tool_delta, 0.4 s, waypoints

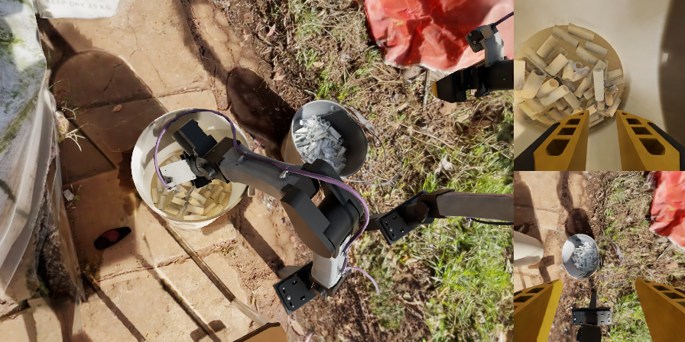R 566 479 385, -22 88 41, 88 0 47, 93. L 15 811 235, -25 96 15, -44 -25 86, 30. Camera 988, 23 93 28, 97 -24 0

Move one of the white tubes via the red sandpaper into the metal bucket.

L509494558503504496501
